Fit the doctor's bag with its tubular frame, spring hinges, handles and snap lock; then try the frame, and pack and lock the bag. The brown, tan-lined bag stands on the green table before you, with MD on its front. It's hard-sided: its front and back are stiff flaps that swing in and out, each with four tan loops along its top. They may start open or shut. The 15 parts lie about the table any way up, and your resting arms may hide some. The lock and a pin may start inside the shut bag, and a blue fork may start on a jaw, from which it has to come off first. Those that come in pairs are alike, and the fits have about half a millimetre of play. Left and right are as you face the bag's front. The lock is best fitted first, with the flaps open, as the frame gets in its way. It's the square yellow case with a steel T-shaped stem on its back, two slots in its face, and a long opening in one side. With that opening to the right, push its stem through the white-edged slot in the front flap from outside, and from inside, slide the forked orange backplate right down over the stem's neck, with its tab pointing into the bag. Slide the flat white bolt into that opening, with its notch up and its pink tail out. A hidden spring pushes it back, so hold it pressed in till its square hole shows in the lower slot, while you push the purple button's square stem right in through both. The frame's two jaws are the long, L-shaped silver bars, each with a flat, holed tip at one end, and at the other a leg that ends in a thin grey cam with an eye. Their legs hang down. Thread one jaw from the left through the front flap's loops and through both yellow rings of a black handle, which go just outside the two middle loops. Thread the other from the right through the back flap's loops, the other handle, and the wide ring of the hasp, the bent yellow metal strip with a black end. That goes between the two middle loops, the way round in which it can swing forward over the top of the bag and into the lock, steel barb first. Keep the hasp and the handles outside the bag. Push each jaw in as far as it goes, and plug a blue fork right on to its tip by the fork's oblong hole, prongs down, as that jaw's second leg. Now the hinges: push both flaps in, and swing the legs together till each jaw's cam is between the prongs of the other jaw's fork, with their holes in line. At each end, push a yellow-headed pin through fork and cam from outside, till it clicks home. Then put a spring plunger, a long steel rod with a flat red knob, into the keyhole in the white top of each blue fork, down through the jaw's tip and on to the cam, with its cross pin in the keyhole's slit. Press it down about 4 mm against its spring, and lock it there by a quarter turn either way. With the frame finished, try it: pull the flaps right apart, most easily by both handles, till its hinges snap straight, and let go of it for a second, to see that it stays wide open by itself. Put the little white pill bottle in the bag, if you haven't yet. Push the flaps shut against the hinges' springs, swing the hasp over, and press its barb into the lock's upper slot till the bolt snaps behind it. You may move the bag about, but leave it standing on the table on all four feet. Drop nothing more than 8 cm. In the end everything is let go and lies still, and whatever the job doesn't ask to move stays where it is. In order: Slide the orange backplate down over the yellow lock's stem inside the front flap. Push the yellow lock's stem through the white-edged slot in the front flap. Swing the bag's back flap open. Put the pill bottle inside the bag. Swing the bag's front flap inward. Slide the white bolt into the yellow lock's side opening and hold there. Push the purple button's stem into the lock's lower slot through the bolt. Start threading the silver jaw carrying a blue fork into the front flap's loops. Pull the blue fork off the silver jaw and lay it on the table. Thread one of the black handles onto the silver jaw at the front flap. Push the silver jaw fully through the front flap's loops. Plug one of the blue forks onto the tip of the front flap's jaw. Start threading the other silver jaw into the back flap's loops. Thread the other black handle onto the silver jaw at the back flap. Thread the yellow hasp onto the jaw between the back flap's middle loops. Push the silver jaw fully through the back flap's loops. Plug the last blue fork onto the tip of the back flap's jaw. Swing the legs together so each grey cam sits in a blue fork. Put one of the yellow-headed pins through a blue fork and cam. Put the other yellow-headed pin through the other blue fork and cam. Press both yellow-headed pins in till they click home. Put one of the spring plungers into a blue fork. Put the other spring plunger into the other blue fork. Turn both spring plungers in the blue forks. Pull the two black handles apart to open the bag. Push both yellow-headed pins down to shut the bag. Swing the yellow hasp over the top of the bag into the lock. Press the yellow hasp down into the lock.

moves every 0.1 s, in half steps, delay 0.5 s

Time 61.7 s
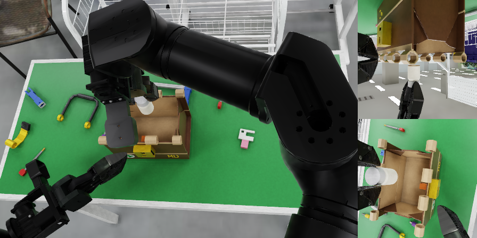C564 R451672337498597525401501489031e523597280 L442683310582499557500400498000e354668200

R500572500e496554500
R498570496
R496536498
R500532500
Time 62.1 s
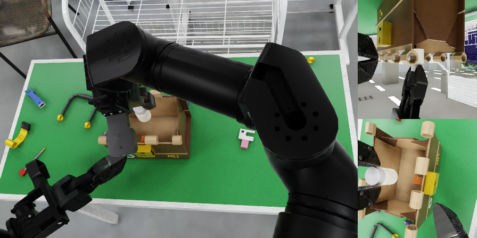C564 R449683337498597525401501488031e520603281 L442683310582499557500400498000e354668200

R498534504
R502540500
R500530500
R500522502
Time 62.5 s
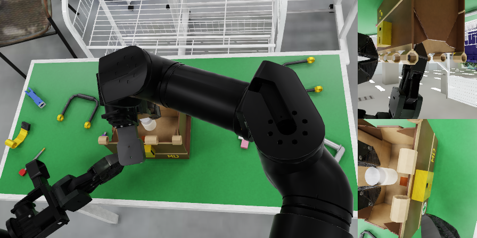C564 R449696336498597525401501488031e519611281 L442683310582499557500400498000e354668200

R500520502e498524496
R500518502e500524496
R496510498
R498506502
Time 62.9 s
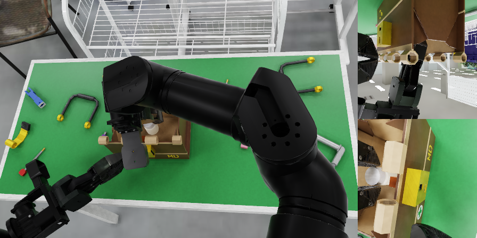C564 R449702337498597525401501488031e519615281 L442683310582499557500400498000e354668200

R498510502
R498512502
R498508502
hold
